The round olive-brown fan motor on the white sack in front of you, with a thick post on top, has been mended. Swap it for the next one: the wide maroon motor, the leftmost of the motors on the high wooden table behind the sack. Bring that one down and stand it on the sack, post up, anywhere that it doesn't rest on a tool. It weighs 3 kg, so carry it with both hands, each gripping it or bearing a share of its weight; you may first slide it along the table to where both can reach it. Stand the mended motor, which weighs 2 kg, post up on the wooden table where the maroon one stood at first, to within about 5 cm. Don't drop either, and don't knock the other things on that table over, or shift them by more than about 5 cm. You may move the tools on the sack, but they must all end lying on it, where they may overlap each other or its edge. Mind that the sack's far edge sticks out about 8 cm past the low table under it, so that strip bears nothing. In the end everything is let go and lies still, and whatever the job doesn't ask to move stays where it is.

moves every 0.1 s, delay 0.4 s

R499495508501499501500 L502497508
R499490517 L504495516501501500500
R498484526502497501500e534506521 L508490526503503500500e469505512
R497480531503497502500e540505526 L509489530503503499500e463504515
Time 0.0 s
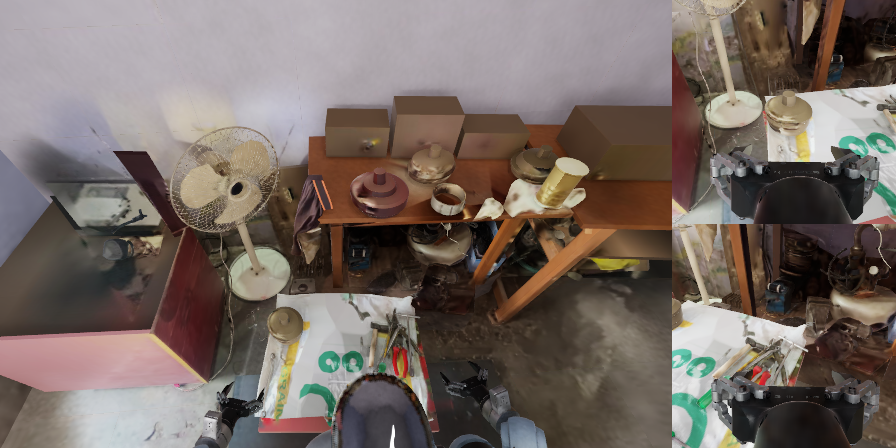C548 R596781344474557578595498532104e597745198 L429782329516558580598499481104e452748188

R499487523502498501500 L507494522
R498486523502498501500 L507493522501502500500
R496482527502497502500 L508491527502502500500e473508520
R496478532503497502500e538500532 L510488532503503499500e467506523
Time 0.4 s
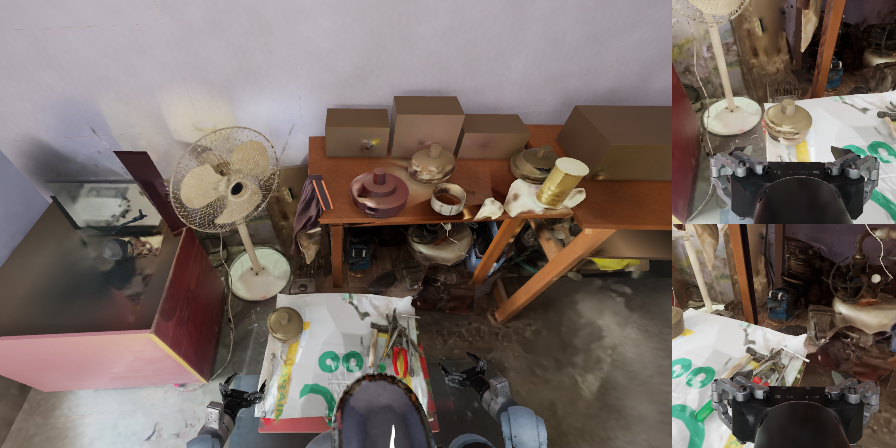C548 R595775352471554579594499535104e604747204 L431779338518555581598499479104e445750192

R498486521e533490518 L507494519
R498488519501497500500 L507493519501501500500
R495483524502497501500 L510490524502502500500e460489517
R495477530503497502500 L513488528502503500500
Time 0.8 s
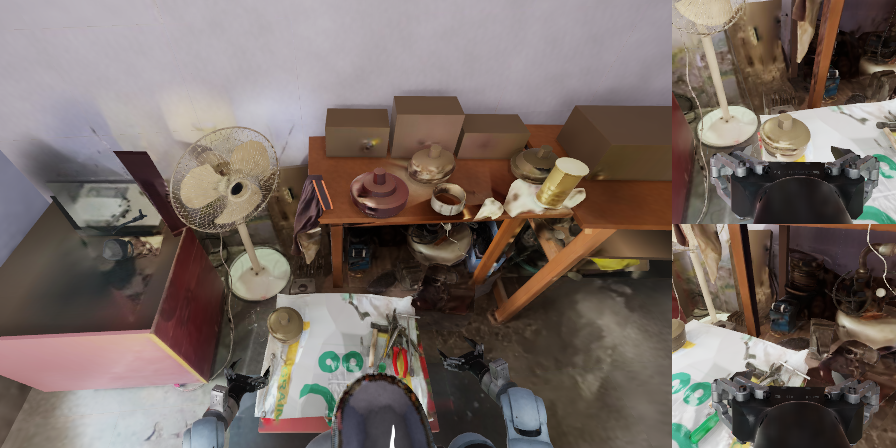C548 R594768363467551579592501538104e614750215 L433776348521553582597499476104e434752199

R496485519502498502500e528485519 L508494518
R497485518501498500500e529481520 L510493517501502500500
R494483522500498500500 L513490522502502500500e472492523
R493476528501498500500 L514485527503503500500
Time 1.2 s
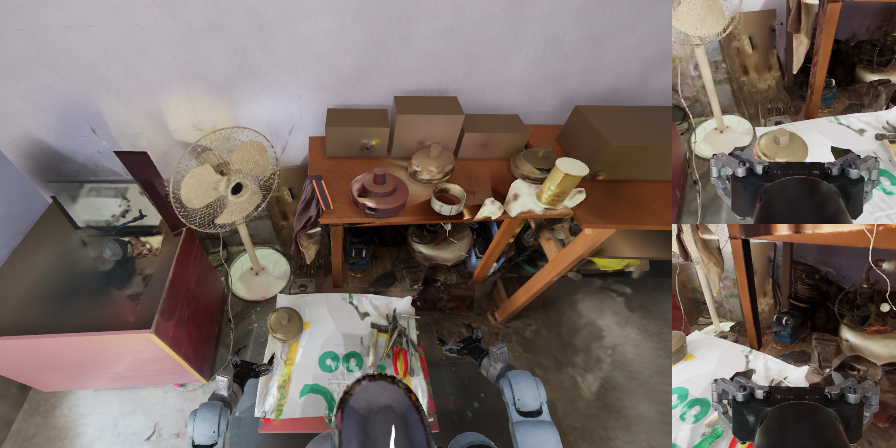C548 R591761372463548579591502542104e626747224 L437771358523551583597499474104e421751207

R496485518e523480520 L510491516
R496485516501498500500 L510490516501502500500e478490520
R493481520 L514488520501502500500e473487527
R493473526501498500500e525474534 L516484524502503500500
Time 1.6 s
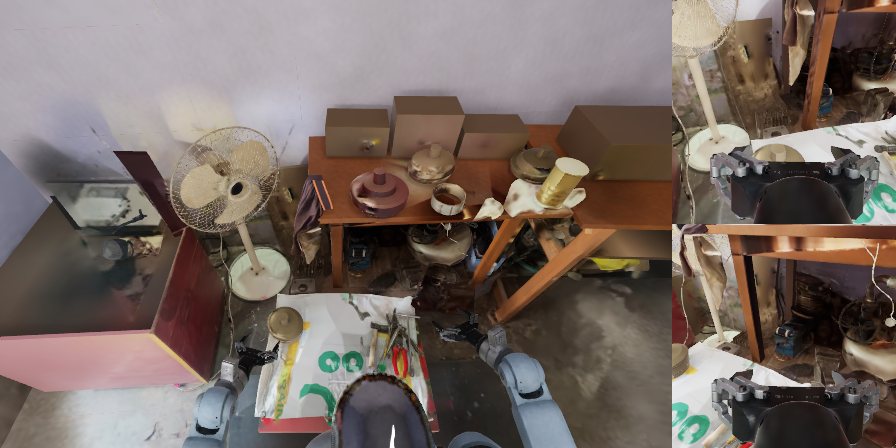C548 R589754381460547579590502544104e636741235 L441767366525548584596499472104e411749215

R495483517e520473522 L512490515
R496483517 L512489515502502500500e482488521
R492480519500499500500 L516487518502502500500e478485527
R490471524501498500500e520458531 L518483521502503500500
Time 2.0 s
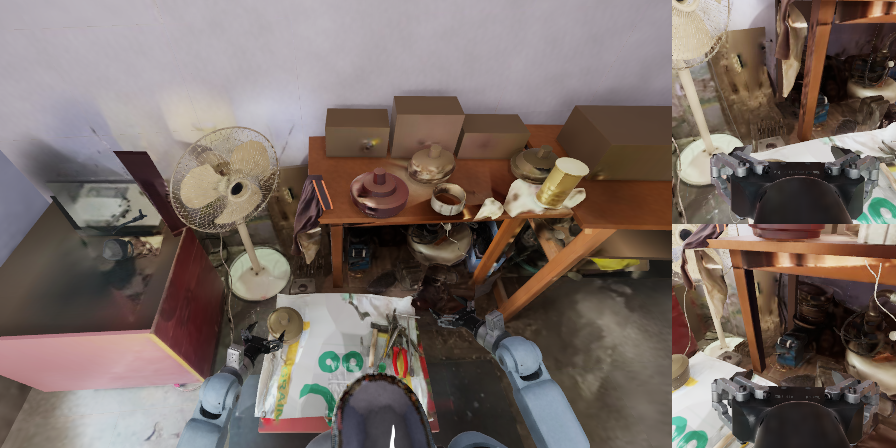C548 R586746388457546578588503547104e644734245 L446762373528547584595499469104e402746225

R495482515e517458519 L513489513
R493477519500498499500 L517483517502503499500e486490529
R486469527500497500500 L527477523502504499500e485489541
R486453535502497499500 L532469527504504500500
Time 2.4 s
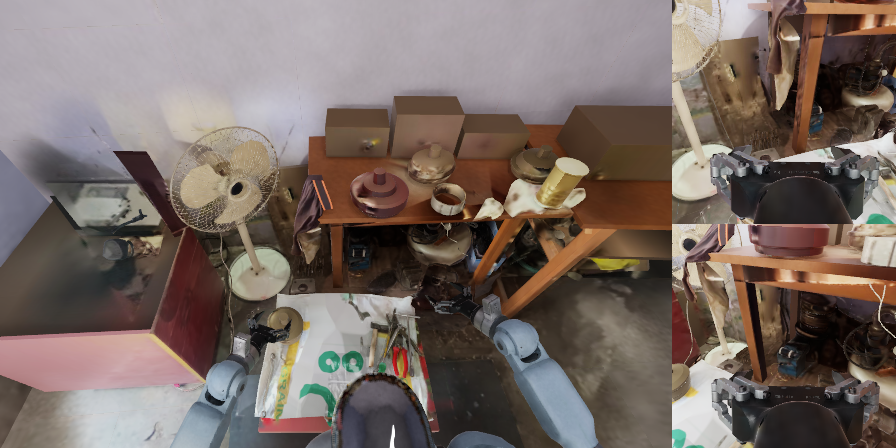C548 R583737396456545578588503548104e651722256 L452757380531544584594499466104e396744236

R487457533501498499500 L536468525504504499500
R488457534501499498500 L537467523504504498500e494490549
R486460533501498498500 L536467522504505499500e494485548
R484459534501497499500e479451532 L535468522504505499500
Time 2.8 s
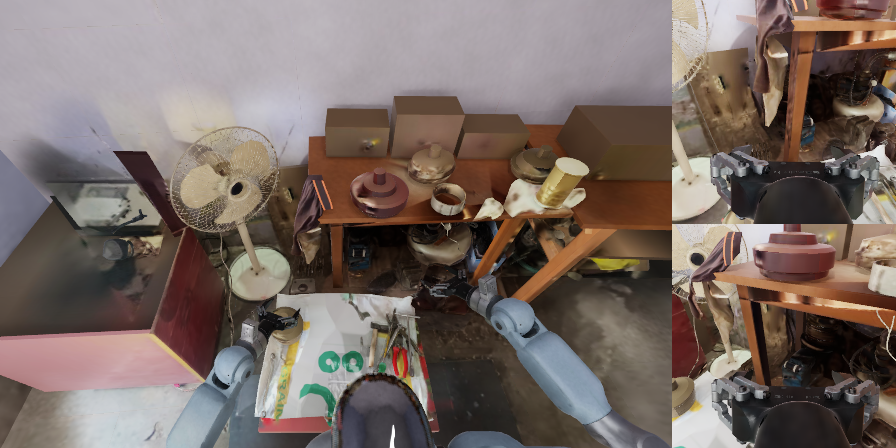C548 R577724405452544576585504552104e655696269 L461748388534541584593499462104e392742250

R485457534501497500500 L536468522503504499500
R484456534 L537468521503504499500e504485548
R485456535501498500500 L536467522504504499500
R483456534501497500500 L536468522504504499500
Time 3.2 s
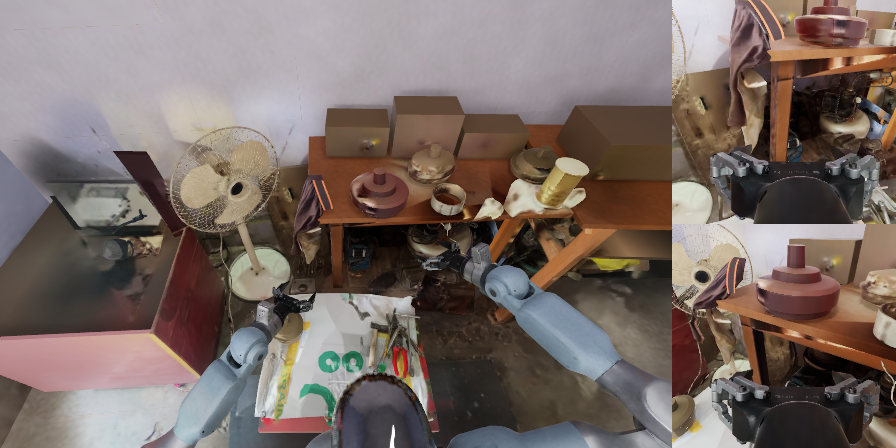C548 R570707418450544575583502555104e649664282 L475736397541536584590499457104e392740269

R486455535501498500500 L537469522503504499500e512484544
R486457533501498500500 L533469521503504499500e512482540
R487458532501498500500 L531470520504504499500
R490467527 L526477517503503499500
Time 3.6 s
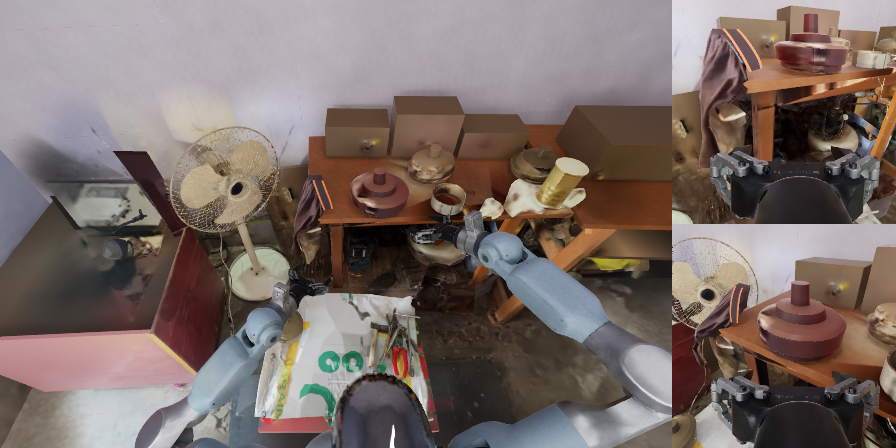C548 R562689431446543573581502559104e639651294 L490723406546531583587499452104e396736287

R492472522501499501500 L522482513502502499500
R496485512 L511491508e500484512
R500495505 L503497503e495486504
L497501502
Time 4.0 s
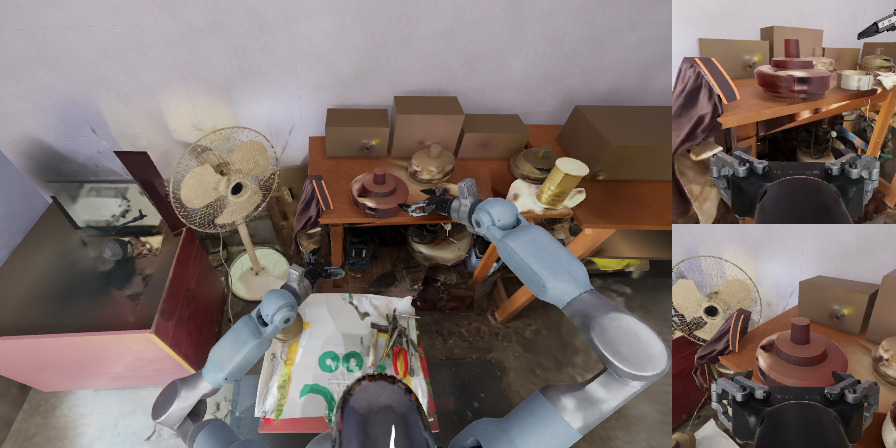C548 R556673442444542571579502561104e630643303 L503712413551527582585500447104e400732301

L499502501
L499502501
hold
hold
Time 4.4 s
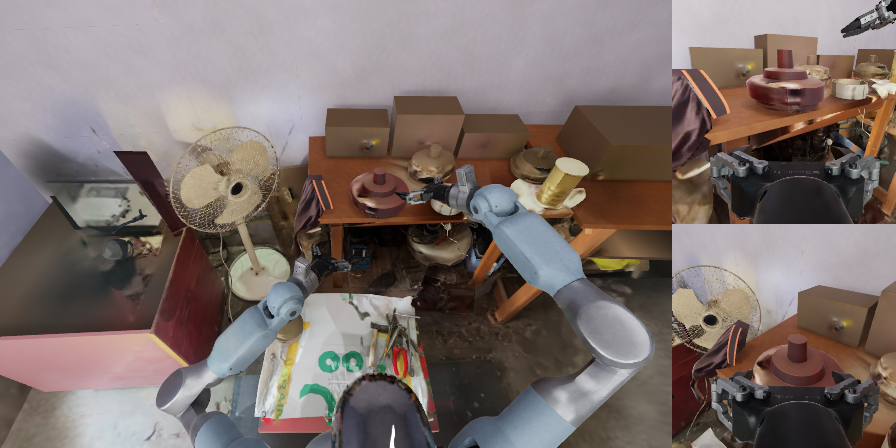C548 R555670445443541571578502562104e626641306 L506709415552525581584500446104e402729305

hold
hold
R495504509
R490508517
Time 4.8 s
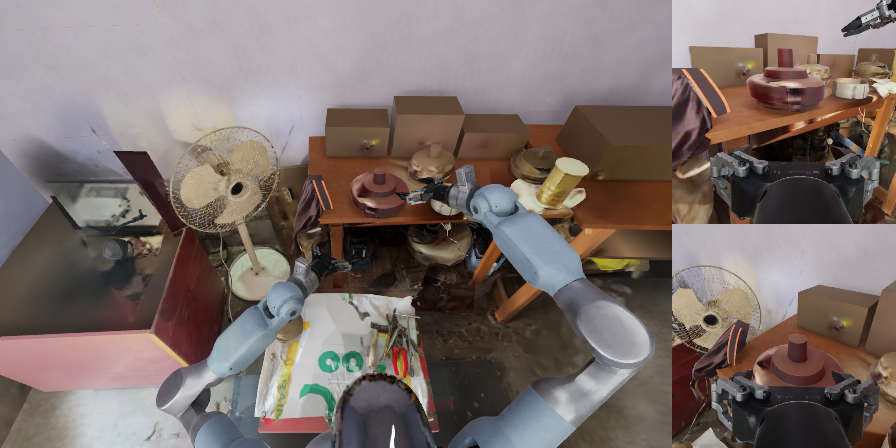C548 R555670445443541571578502562104e625641308 L506709416552526582584500446104e402729305

R486513525500500499494
R486513529500500500494
R490509521500500500495
R492509522501501500493
R488509527501501500494
R486513526500500500495
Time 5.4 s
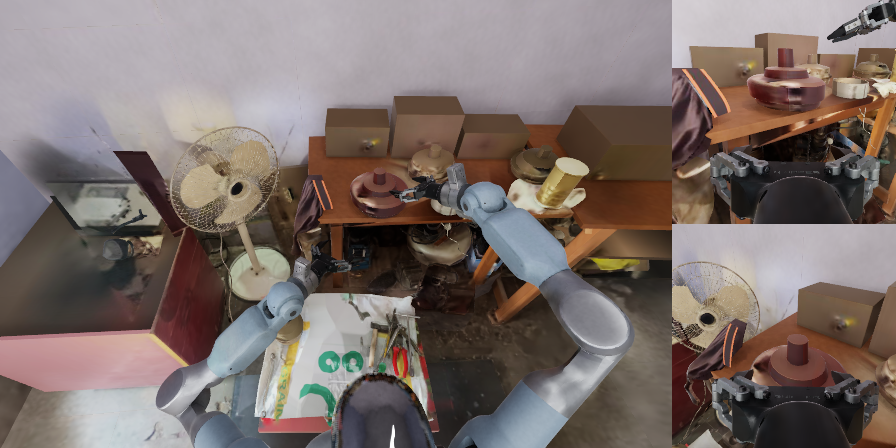C548 R549675454443542570578502562100e620642314 L506709416552526581584500446104e402729305

R487511525501500500490
R490509524501501500491
R488509521500500500493
R494504513
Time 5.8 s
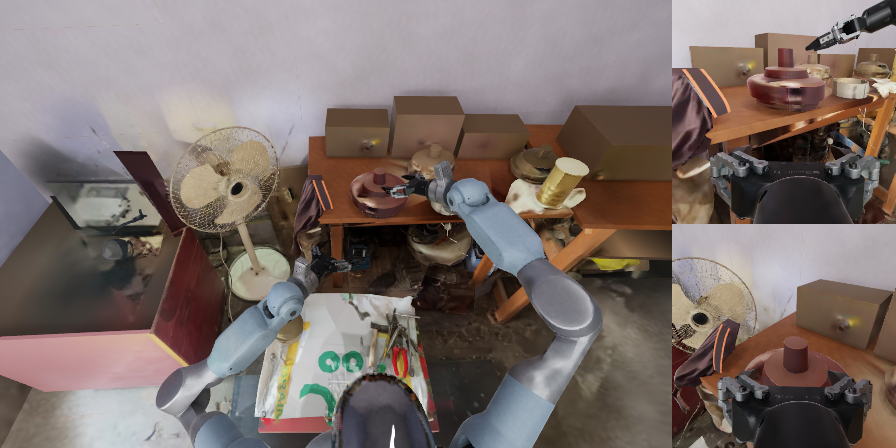C548 R544680462443542570578502562093e612645323 L506709416552526581584500446104e402729305

R497503511501500500485
R495503510501500500485
R492505510500500500489
R494503508
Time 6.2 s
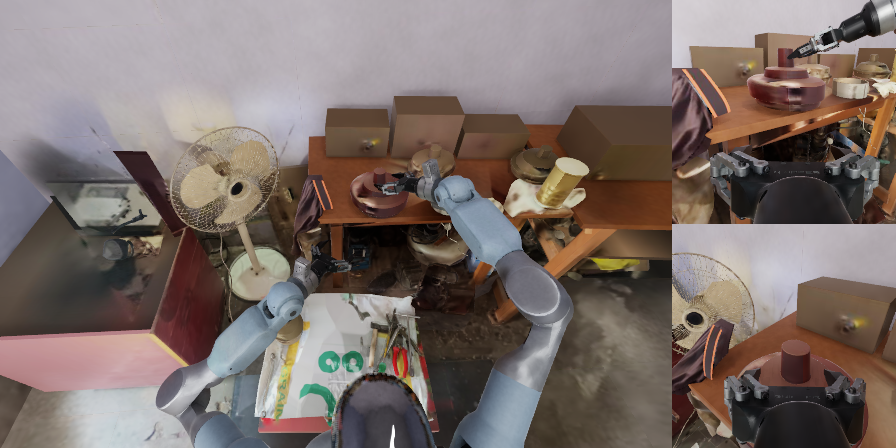C548 R539683470443542571578502562085e605648329 L506709416552526581584500446104e402729305

R497501507
R499500504
R498501503500500500493
R497501504500500500493
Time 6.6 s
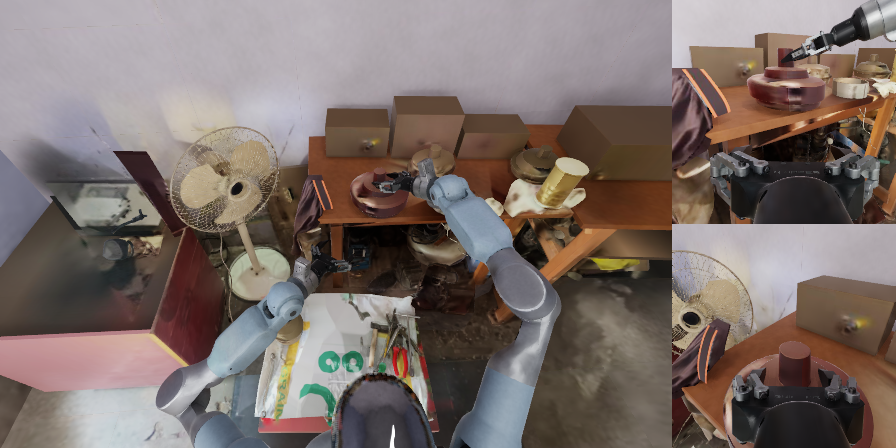C548 R537685473443542571578502562071e602650332 L506709416552526581584500446104e402729305

R496502505500500500494
R496502505
R498501503
R499500501501500500460
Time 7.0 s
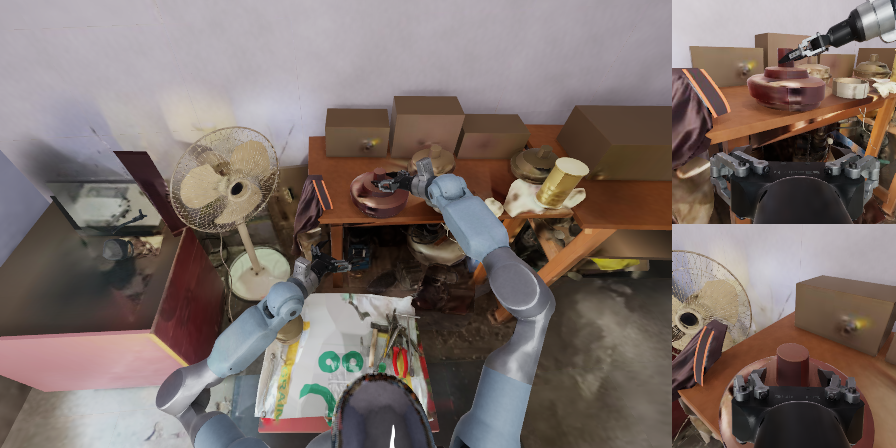C548 R536686475443542571579502562066e600651334 L506709416552526581584500446104e402729305

R500499501501500500460
R500499500500500500460
R499499499500499500460
R499499499500499500460
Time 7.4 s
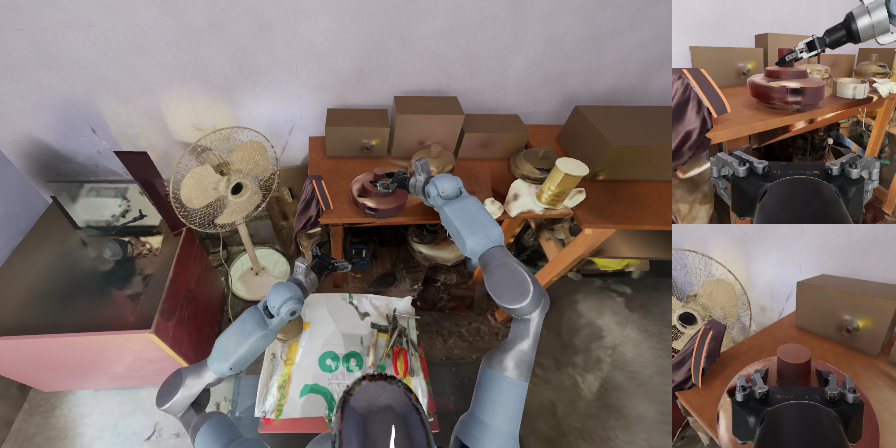C548 R535686476443542571579502562055e599652335 L506709416552526581584500446104e402729305

R499499500500500500460
hold
hold
hold
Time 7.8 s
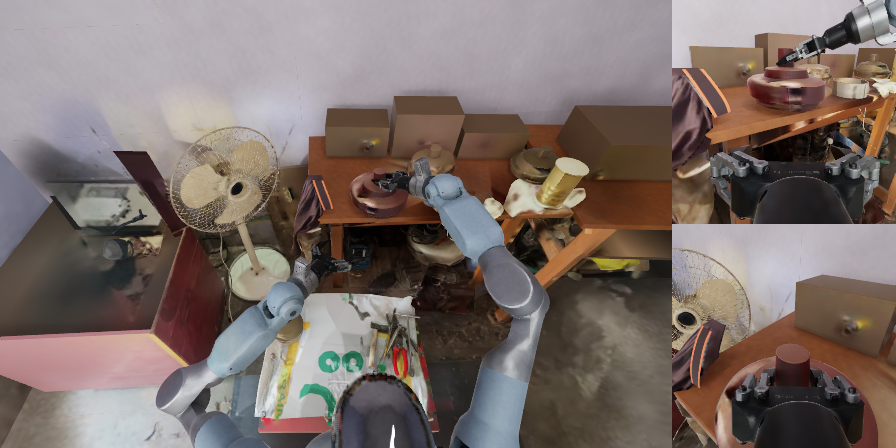C548 R536686476443542571579501562045e599652335 L506709416552526581584500446104e402729306

hold
R497496498 L502502504499500500492
R495492496 L505504508499500501492
R492489492 L509506513498501501482e502485512
R489486489 L511508516498501501487e502480514
R486486486 L509508520498499502478
R484487484 L511510520498500502485
R483487484502498502490 L513509518498500501477e508485516
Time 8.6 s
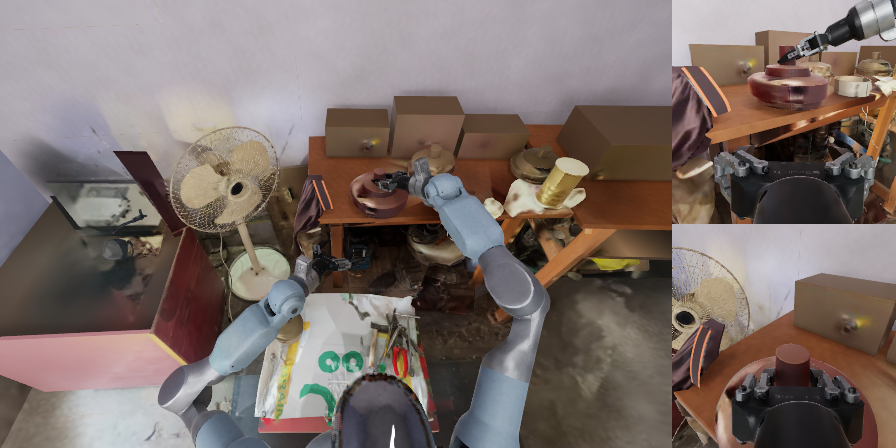C548 R535686476445543571580501560045e600651334 L508711418552528581584499446094e404727308

R483487485502498502490 L509509517498499501484e504480513
R486487488502498502490 L507505512499500501490
R487487489502498502490 L506504510499500501487
R488487490502499502490 L506504509499500500489
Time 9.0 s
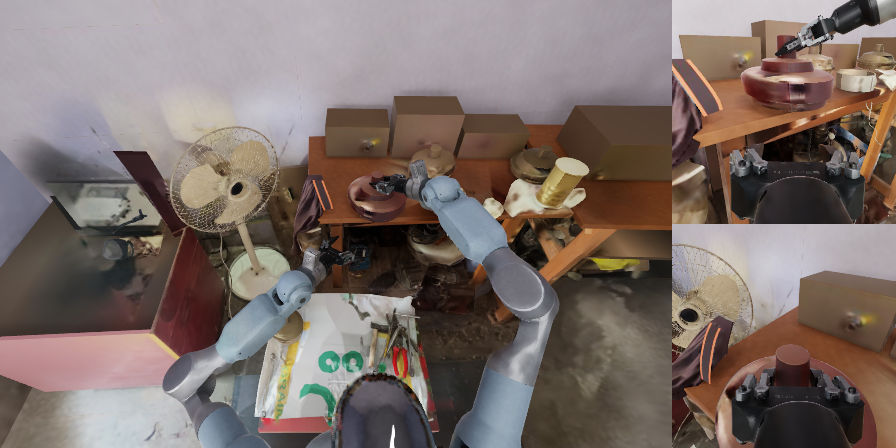C548 R533686470446544571580501560045e602648331 L512715426552531580584499446070e406722314

R488487491502499502490 L506503508499500500492e500480507
R488487492502498502490 L504503506e497474506
R490487494502498502490 L500500505
R491487495502498502490 L501502504500500501494
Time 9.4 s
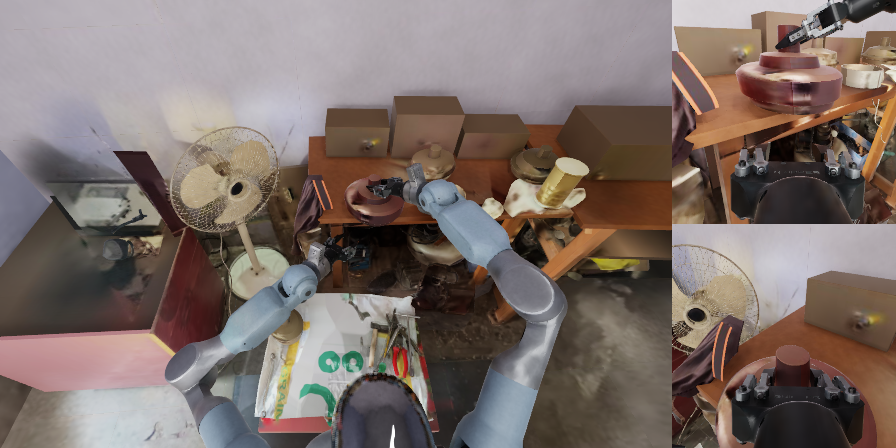C548 R530686467446544571580501560045e603646329 L514717430551533580584500446052e407717317

R490487494502499502490 L502503504499500501494
R490487493 L504502504499500500495e500483504
R489487493502498502490 L504501504e499480504
R491487495502498502490 L500500503
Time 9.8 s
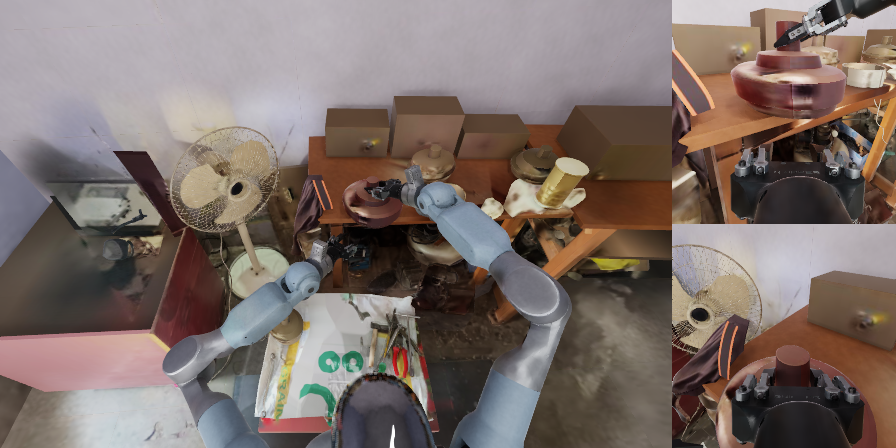C548 R528686465445544571579501561045e604645328 L515718432551533579584500446049e407711319

R492487497502499502490
R493487498502499502490
R493487499502498502490
R493487499502498502490
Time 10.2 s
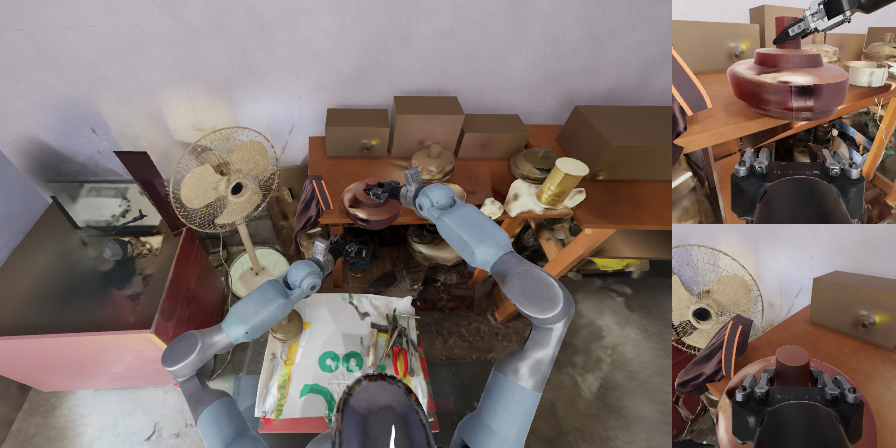C548 R527686463445544571579501561045e605644327 L516718434551534579584500446045e407707320

R494487499502499502490
R494487499
R494487499502499502490
R494487499502499502490
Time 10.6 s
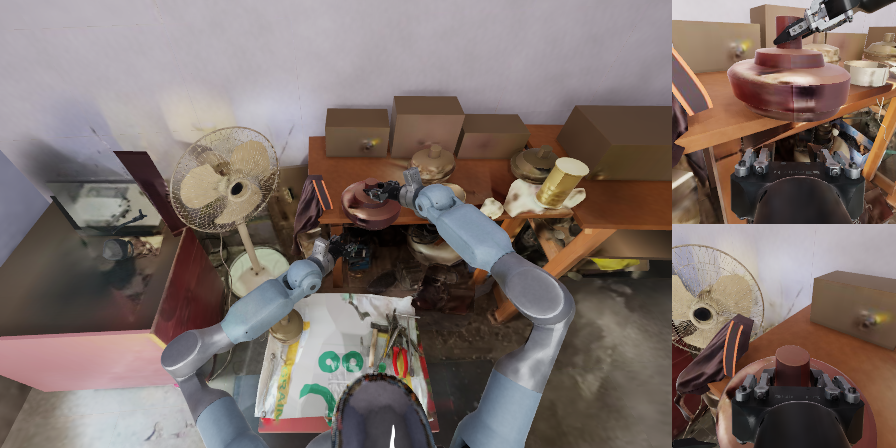C548 R527686463445544571579501561045e605644327 L516718434551534579584500446045e407707320

R495488499
R494489499 L505501508
R494491498 L510501516
R494492498 L514501521
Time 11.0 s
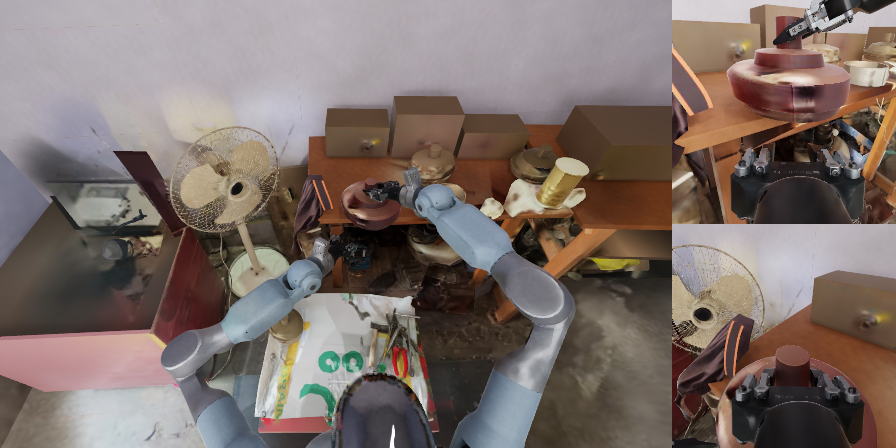C548 R527686463445544571579501561045e605644327 L516718434551534579584499446045e408706321

R493493498 L513501523e518489515
R493494497 L510501520e514487512
R493495497 L506501517
R492495496 L503494510
R491495496 L501487505
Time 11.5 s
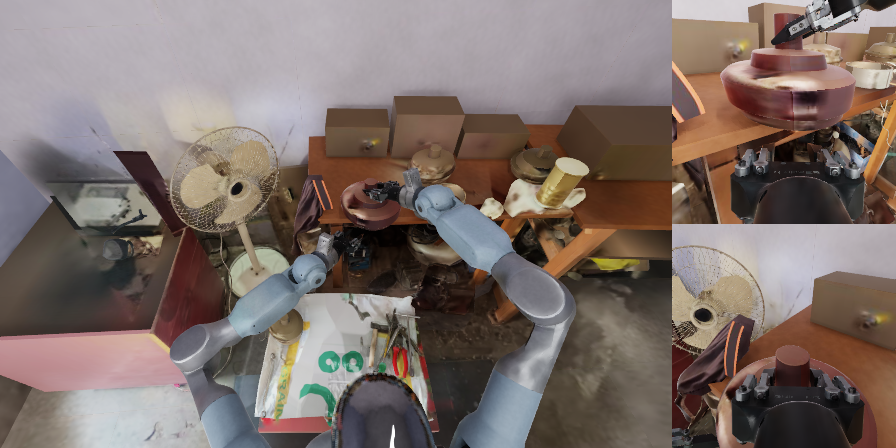C548 R527686462445544571580501561045e605644327 L521719441551534579584499446045e412705325

R489494496 L501483503
R489493495 L502479504e502483503
R489490496 L503475504e502480502
R488487497 L503470505504500499500
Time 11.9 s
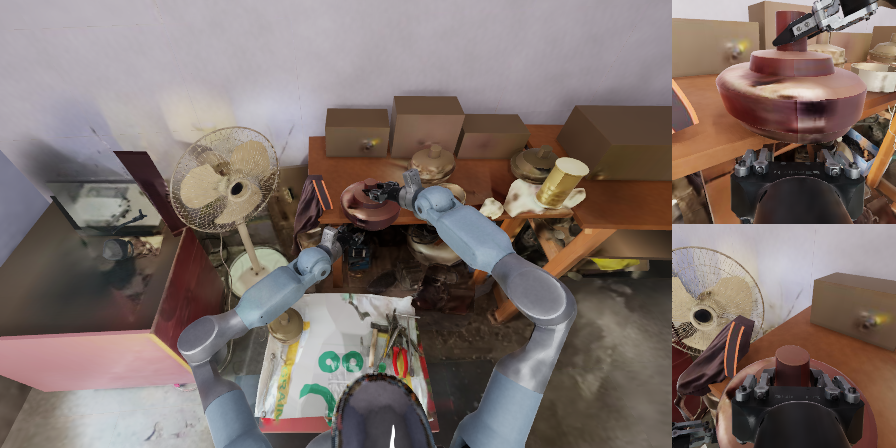C548 R527686462445543572580501560045e606644327 L522719445551536579584499446045e416702328

R488482497 L503466505504500498500
R488477497501497501490 L503462505504500497500
R489473497502497502490 L503457505505499497500
R488469497503498502490 L502454507506499497500e501478501
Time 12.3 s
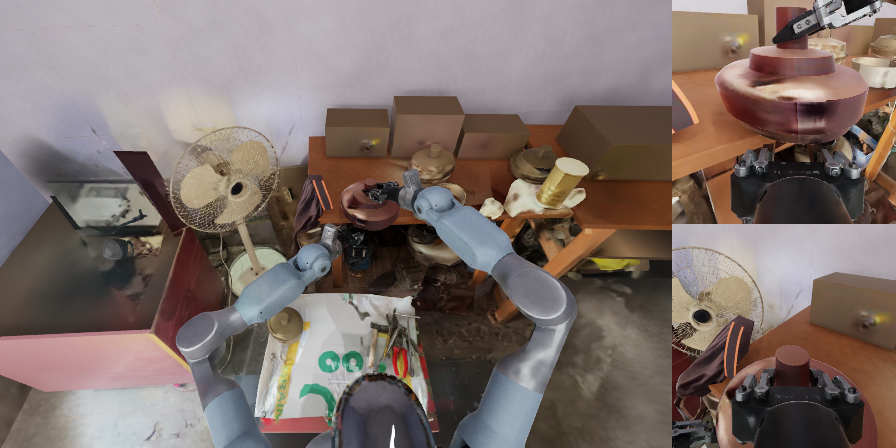C548 R526686462446544572580501560045e605644327 L522719445550539577584500446045e416698328

R488468497503498502490 L502453507506499496500e501476500
R488469497502498502490 L501454507506499497500
R487475496502497503490 L501461507505499497500
R487480495502497503490 L501467507505499497500
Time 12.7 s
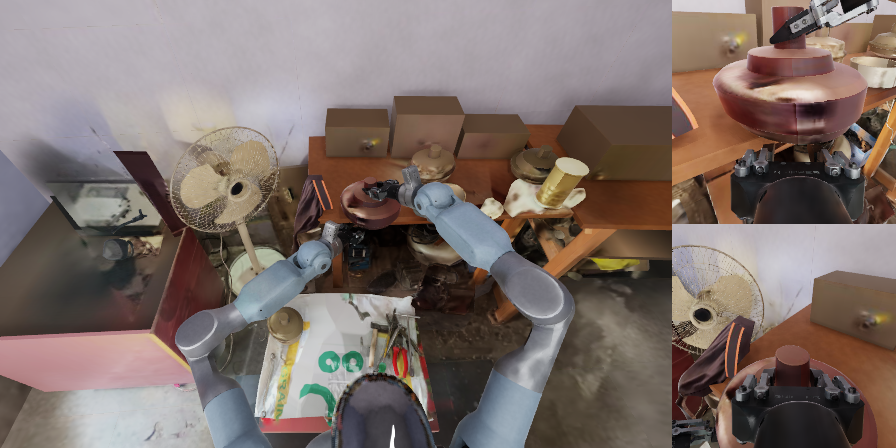C548 R527683462446545571580501560045e604643327 L522716444550541576584499445045e417694328

R488484495502497502490 L501470506505499497500
R487484495502497502490 L500470506505499497500
R487484495502497502490 L500470506505499497500
R487485495502498503490 L500470506505499496500
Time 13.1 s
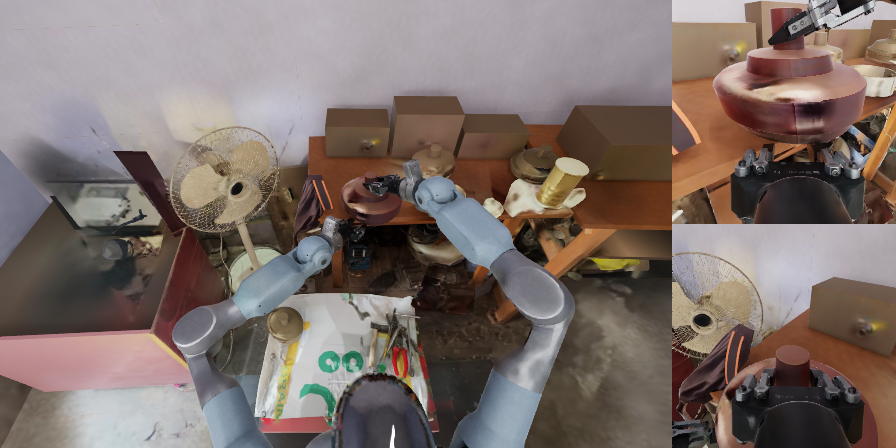C548 R527679463446545572580501560045e603642326 L523712444550540576584500445044e417690329

R487485495502498503490 L500470506505499496500
R488484495502497502490 L501470506505499497500
R488484495502497502490 L501470506505499497500
R488484495502497502490 L501470506505499497500
R488484495502497503490 L501471506505499496500
R488484495502497503490 L501471506505499496500
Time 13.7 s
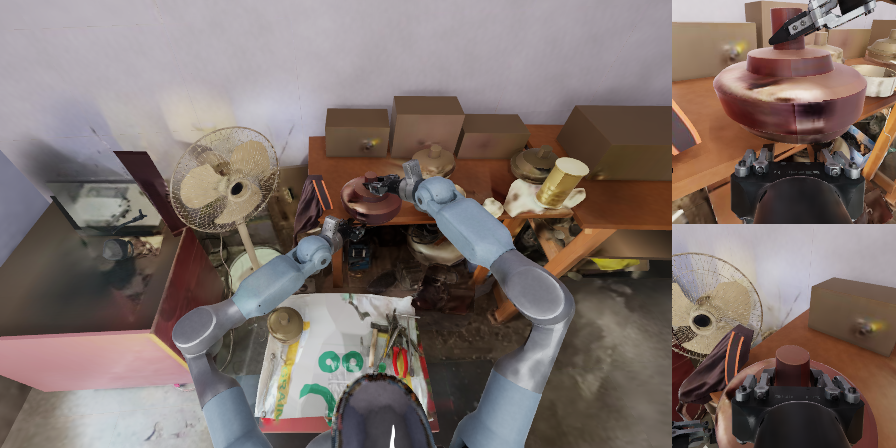C548 R527679463446545572580501559045e603642326 L522712444550540576584500445044e417690329

R486484490502497502490 L498470501505499497500
R483484485502497502490 L495470495505499497500
R480483479502497503490 L492470489505498496500
R480482476502497503490 L490469486506498496500
R480481474503497502490 L490469485506499496500e483489487
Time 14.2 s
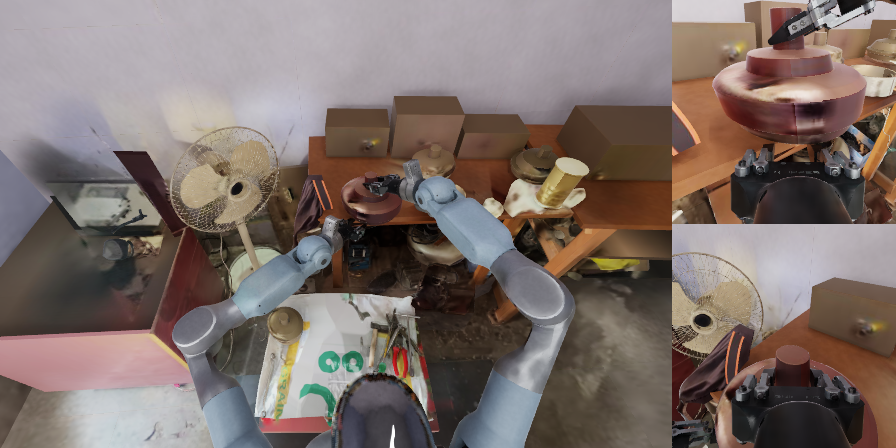C548 R527679462446545571580501560045e604642325 L522712444551540576583500445044e416690328

R480481475503498502490 L490469486505499496500e484487486
R480482475502498503490 L489470486506498498500
R481482475502497502490 L489470486506498498500
R480482475503497502490 L489471485505498497500
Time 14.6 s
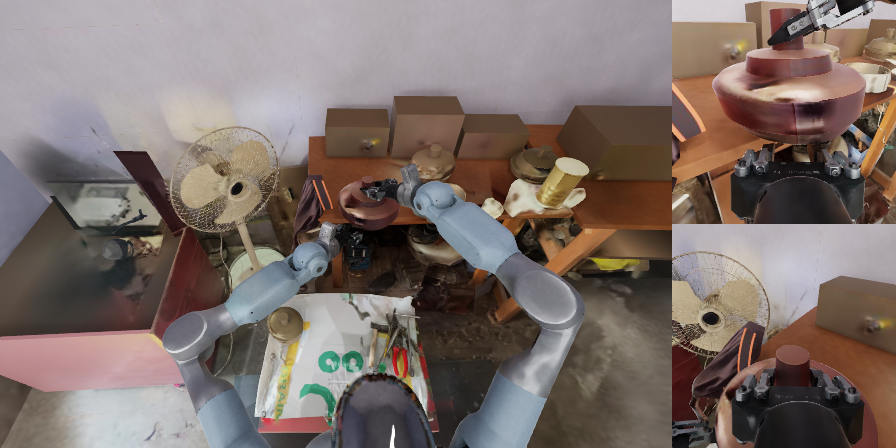C548 R523679455446545571580501561045e607640322 L519712436551540576584499445044e411690324

R480482475503497502490 L488471486505498497500
R480482475503498503490 L488471486506498497500
R481483475503498503490 L489472487506498497500
R481486475503497502490 L489475487506498497500e486493484
